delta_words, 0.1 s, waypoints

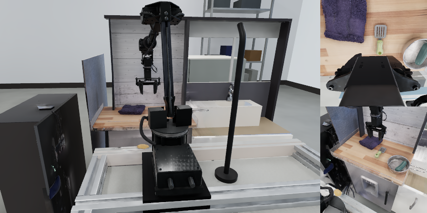R -48 192 814, 1 100 -3, 100 -1 5, 43. Camera 301, 0 30 95, 100 -1 0

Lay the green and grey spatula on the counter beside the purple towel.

R right 18 down 17 tipaway 1 cw 3 tipright 1 close 1
